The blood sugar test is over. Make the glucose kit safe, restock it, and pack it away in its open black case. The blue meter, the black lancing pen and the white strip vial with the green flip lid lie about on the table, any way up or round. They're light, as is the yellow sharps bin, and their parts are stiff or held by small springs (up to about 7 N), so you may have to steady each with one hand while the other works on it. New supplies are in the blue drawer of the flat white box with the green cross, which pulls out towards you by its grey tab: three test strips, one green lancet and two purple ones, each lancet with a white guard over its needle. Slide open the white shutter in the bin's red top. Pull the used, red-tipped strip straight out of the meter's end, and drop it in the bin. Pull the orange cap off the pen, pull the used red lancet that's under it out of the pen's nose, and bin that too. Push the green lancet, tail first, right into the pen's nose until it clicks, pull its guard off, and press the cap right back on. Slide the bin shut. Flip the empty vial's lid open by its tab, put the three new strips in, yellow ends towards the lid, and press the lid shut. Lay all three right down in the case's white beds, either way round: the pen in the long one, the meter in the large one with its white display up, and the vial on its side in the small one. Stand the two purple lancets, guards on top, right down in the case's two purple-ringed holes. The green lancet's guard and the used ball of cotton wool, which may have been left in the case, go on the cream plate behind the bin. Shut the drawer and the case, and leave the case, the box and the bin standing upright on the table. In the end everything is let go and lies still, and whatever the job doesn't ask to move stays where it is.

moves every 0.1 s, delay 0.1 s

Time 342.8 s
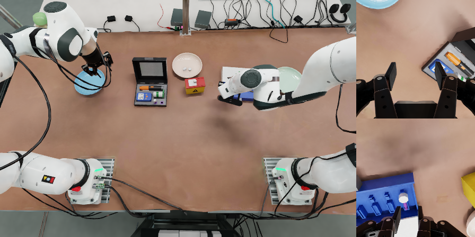C571 R572717369503592538402495520030e626574291 L403682373499600499579501561060e383564267

R505534508495490495500
R495532509496493497500
R491522512498495499500
R490514513500496499500
R491507512500496500500
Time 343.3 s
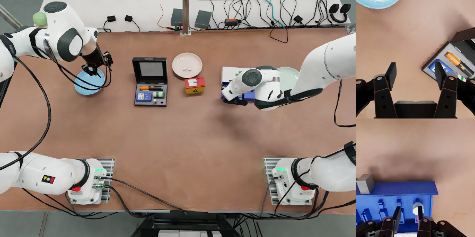C571 R575726368505594533401500515030e627578296 L403682373499600499579501561060e383564267

R492504510501497500500
R492503509
R492503509
R493503508
R494504505
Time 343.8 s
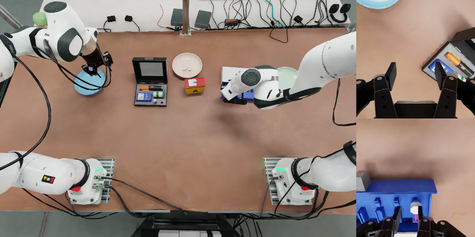C571 R574727371504594534401500513030e627579298 L403682373499600499579501561060e383564267

R496503502
R497502500
hold
R499498499
R500498499
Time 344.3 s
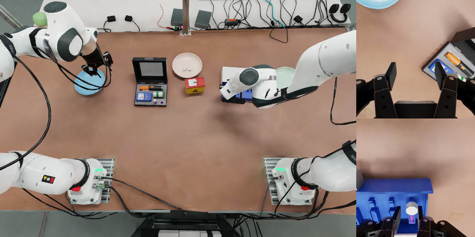C571 R573728371504594534401500513031e626580299 L403682373499600499579501561060e383564267

R501498499
R501498499
R502498499
R502498499
R502498499
R502498499
R502498499
R502498499
R502498499
R502498499
R501498499
R501498499
R501500500
R500503501500502500500
R500505502
R499507502500503500500
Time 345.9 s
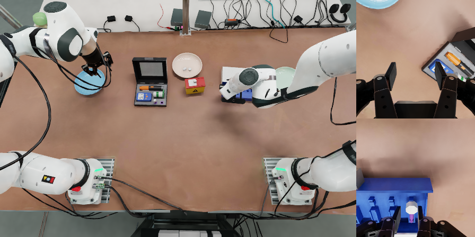C571 R573728371505594534401500513031e626580299 L403682373499600499579501561060e383564267

R497510503500503500500
R496512504500504501500
R495514504500503501500
R495516505499503501500
R494516505499503501500
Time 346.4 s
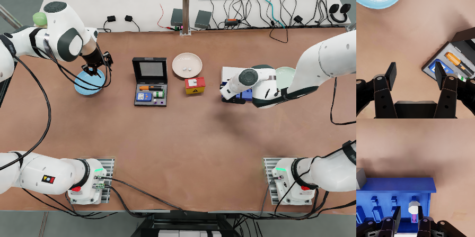C571 R574728371506594534401502513031e626580299 L403682373499600499579501561060e383564267

R494515505499503502500
R493513505499503502500
R493512505500503502500
R494512505500502502500
R494512505
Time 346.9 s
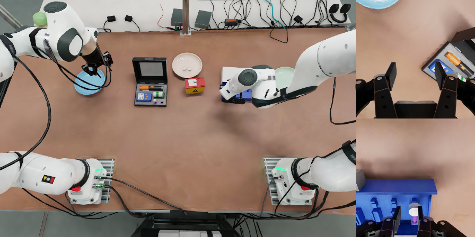C571 R574729372506594535401501514031e626581301 L403682373499600499579501561060e383564267

R494512504
R496510503
R499508501
R501504500
hold
